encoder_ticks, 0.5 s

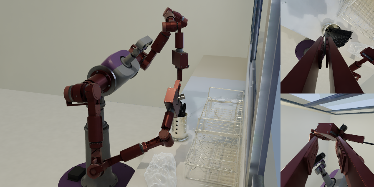R joints -32 70 73 -111 147 56 5, 558 -101 369, 0 77 64, 1 64 -77, 26. L joints -105 84 22 -89 -147 80 -100, 525 55 346, 7 -6 -100, 53 -84 9, 4. Base. Camera 983 -1721 923, -34 87 -34, 93 37 0
1682,2849,2877,789,3717,2686,2110,26,855,3000,2293,1031,380,2959,905,4,0,0,2048

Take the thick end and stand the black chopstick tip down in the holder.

1682,2849,2877,789,3717,2686,2110,26,838,3006,2237,1164,366,3102,924,1,0,0,2048
